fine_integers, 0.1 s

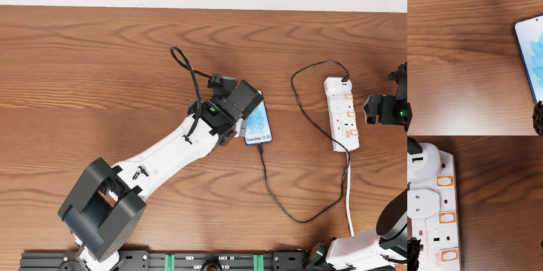R 379 -431 119, 48 -3 -87, -3 -100 1, 90. L 356 -8 114, 51 0 -86, -11 -99 -7, 90. Camera 29 37 898, 33 -2 -94, 1 -100 2
37940,-43137,11938,30229,-461,7817,8954,35569,-793,11446,-29860,1990,-8192,8972

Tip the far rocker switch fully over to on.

done
